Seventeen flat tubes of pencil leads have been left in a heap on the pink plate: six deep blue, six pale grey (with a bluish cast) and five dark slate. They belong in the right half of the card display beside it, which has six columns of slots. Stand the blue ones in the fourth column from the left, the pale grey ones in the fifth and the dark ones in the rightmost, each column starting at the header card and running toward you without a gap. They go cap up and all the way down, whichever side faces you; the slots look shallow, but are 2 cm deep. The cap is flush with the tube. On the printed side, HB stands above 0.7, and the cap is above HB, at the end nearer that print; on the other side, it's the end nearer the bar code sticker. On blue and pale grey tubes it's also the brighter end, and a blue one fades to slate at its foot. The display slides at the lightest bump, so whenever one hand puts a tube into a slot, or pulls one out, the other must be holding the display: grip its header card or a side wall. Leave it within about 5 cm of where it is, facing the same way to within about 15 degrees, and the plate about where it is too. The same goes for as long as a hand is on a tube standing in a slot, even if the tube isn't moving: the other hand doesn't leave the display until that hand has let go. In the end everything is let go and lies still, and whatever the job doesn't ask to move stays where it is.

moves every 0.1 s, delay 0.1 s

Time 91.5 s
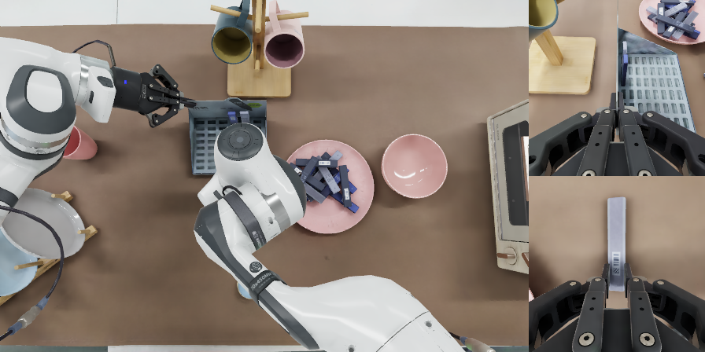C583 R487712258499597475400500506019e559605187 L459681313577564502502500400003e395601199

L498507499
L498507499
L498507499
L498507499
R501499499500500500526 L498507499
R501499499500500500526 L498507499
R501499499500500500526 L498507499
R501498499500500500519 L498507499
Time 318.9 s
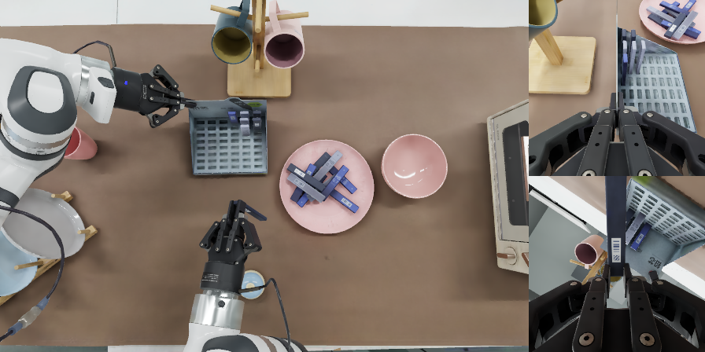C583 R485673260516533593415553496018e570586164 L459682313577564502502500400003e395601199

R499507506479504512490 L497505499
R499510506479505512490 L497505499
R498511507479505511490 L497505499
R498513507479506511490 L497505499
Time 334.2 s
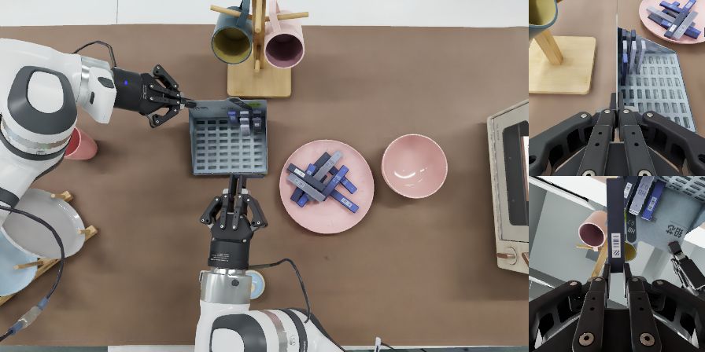C583 R486666274510513599407535505018e569588168 L459682313577564502502500400003e395601199

R522482526503495524490 L497505499
R523483525503494524490 L497505499
R524483525503494524490 L497505499
R520490525501496517490 L497505499
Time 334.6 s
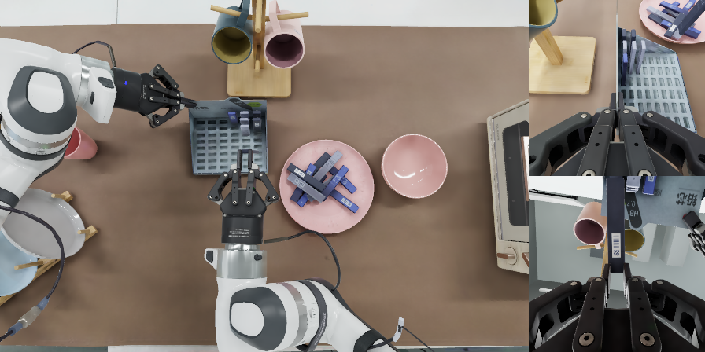C583 R490661285503508600401510502018e572587169 L459682313577564502502500400003e395601199

R515497524499497509490 L497505499
R509506520498498504490 L497505499
R503512520498498502490 L497505499
R500523517 L497505499
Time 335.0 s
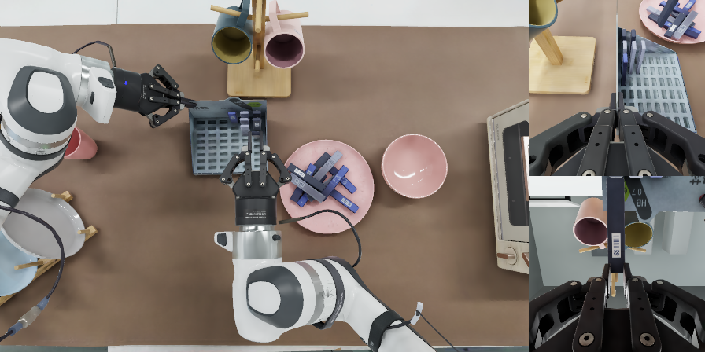C583 R494660292500506600400500500018e574587171 L459682313577564502502500400003e395601199

R499531515 L497505499
R498537513 L497505499
R499536512498500500490 L497505499
R500525510 L497505499
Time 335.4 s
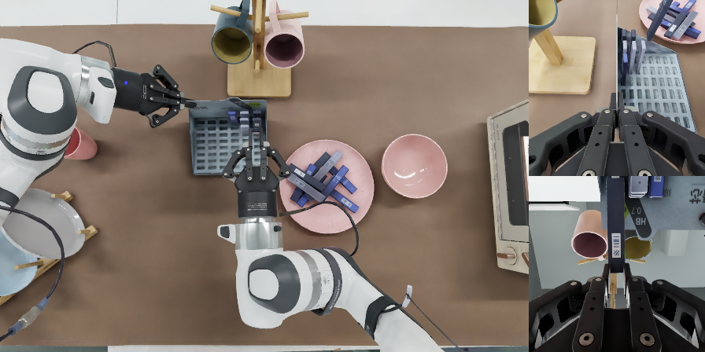C583 R494668295499507600400500499018e572590175 L459682313577564502502500400003e395601199

R499521509499501498490 L497505499
R498517508500500497490 L497505499
R498514507500500497490 L497505499
R498514507500501496490 L497505499
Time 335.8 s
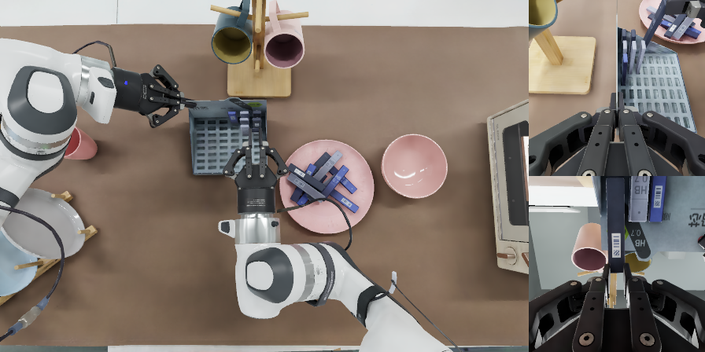C583 R494675297499507600400502499018e569593179 L459682313577564502502500400003e395601199

R498512506500501495490 L497505499
R498511506500501494490 L497505499
R497509504500501494490 L497505499
R497508504499500494490 L497505499
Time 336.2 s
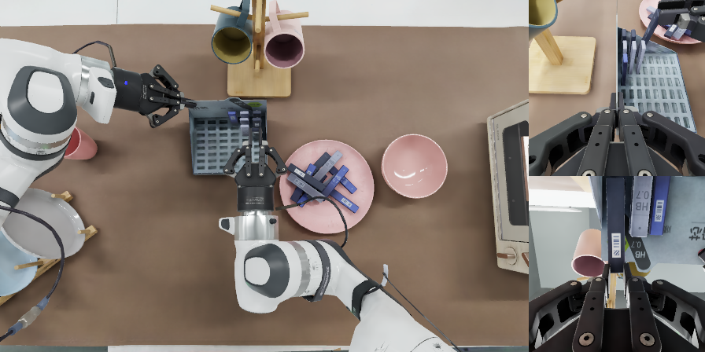C583 R493679298501507600400504500018e567595182 L459682313577564502502500400003e395601199

R498508503499500495490 L497505499
R499507503499500495490 L497505499
R499505503500500496490 L497505499
R499502503500500496490 L497505499
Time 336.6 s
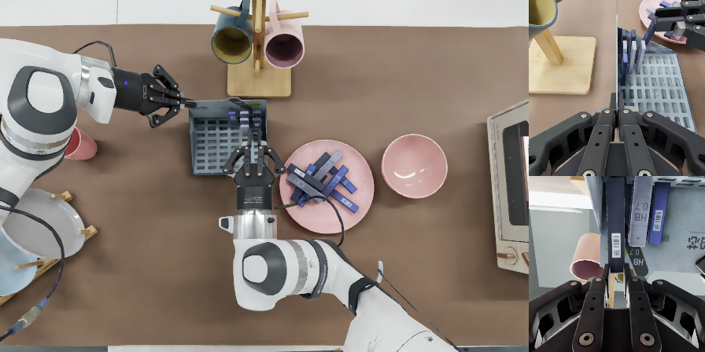C583 R493681298501508600400506500018e566597183 L459682313577564502502500400003e395601199

R499501502500500497490 L497505499
R499500502 L497505499
L497505499
L497505499
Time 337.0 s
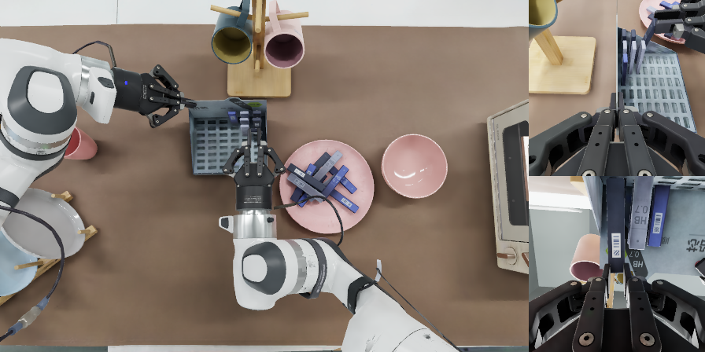C583 R493682299501508600400507500018e566597183 L459682313577564502502500400003e395601199

L497505499
L497505499
L497505499
L497505499
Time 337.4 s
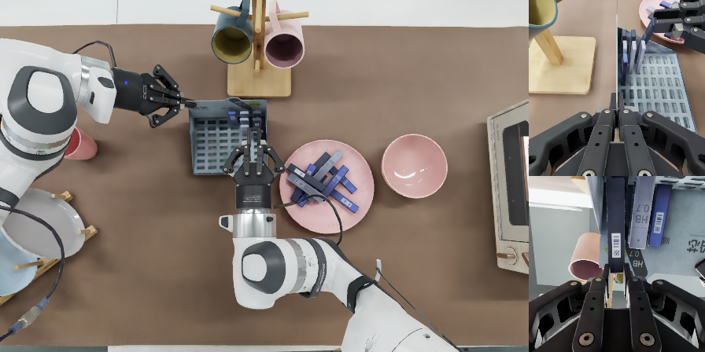C583 R493681299501507600400509500018e566597183 L459682313577564502502500400003e395601199

L497505499
L497505499
L497505499
R501504500 L497505499
R501507500 L497505499
R501510499 L497505499
R501511499 L497505499
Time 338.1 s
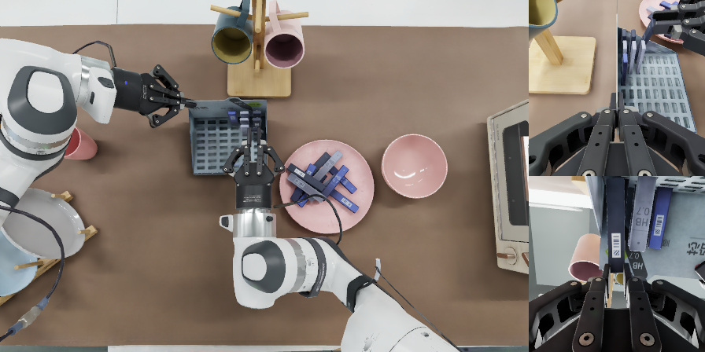C583 R493682299501508600400509500018e566598184 L459682313577564502502500400003e395601199

R500508500 L497505499
R500508500 L497505499
R500507499 L497505499
R500506499 L497505499
R501506497 L497505499
R501506495 L497505499
R501506492 L497505499
R501505490 L497505499
R499506491499500503490 L497505499
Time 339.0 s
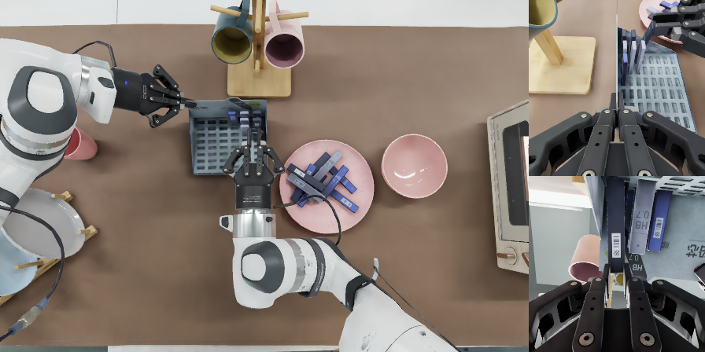C583 R493683299501507600400510500018e565598184 L459682313577564502502500400003e395601199

R499506492499499505490 L497505499
R498506493499499507490 L497505499
R498506494499499508490 L497505499
R498506494499499508490 L497505499
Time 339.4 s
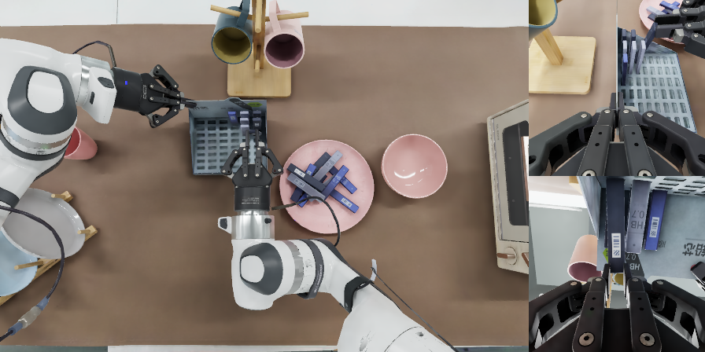C583 R492683298501507600400508500018e565598184 L459682313577564502502500400003e395601199

R499506495499499507490 L497505499
R502507495499499507490 L497505499
R504508495499498506490 L497505499
R507509495499498506490 L497505499
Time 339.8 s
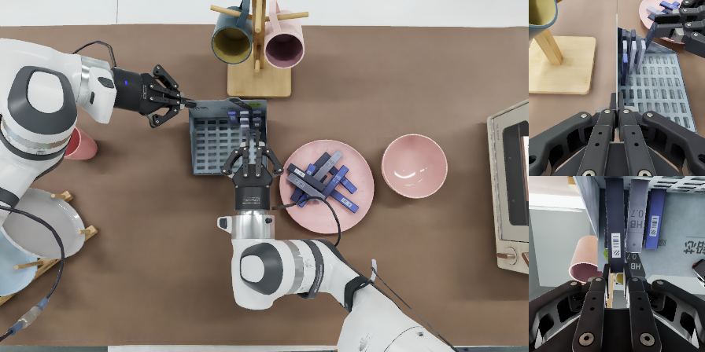C583 R492683298501507600400505501018e565598184 L459682313577564502502500400003e395601199

R507509495499498505490 L497505499
R507510495498499505490 L497505499
R507510495497499505490 L497505499
R508510496496499505490 L497505499
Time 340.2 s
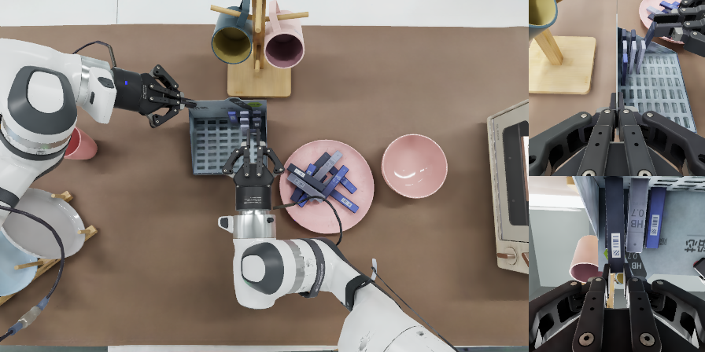C583 R492683299500506600400504500018e565598184 L459682313577564502502500400003e395601199

R508511497496499505490 L497505499
R508511496496499504490 L497505499
R507511496496498504490 L497505499
R507511496496498504490 L497505499
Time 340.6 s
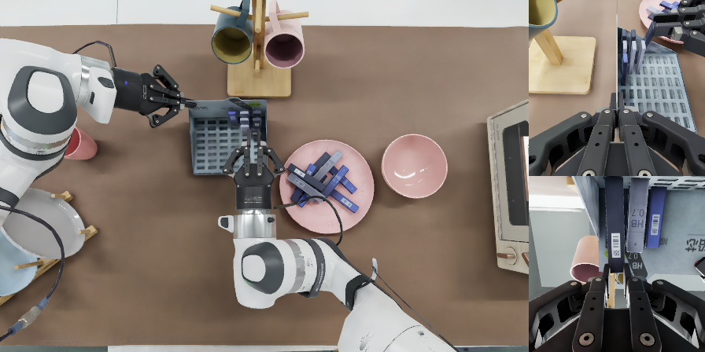C583 R493683299500506600400503500018e565598184 L459682313577564502502500400003e395601199

R507511496496498504490 L497505499
R507511496496498504490 L497505499
R506511495496499503490 L497505499
R506511494496499502490 L497505499
R506511494496499502490 L497505499
